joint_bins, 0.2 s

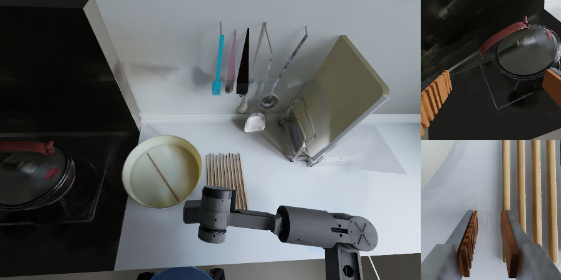R joints -140 -79 92 -104 88 81, 376 -126 31, 44 1 -90, 1 -100 0, 17. L joints -113 14 -107 -110 118 -6, 280 491 409, 77 -2 -64, -34 -86 -38, 68. Camera 202 -100 713, 54 -7 -84, -5 -100 5

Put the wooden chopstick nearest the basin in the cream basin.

128 129 129 127 128 128 59 128 128 128 128 128 128 252
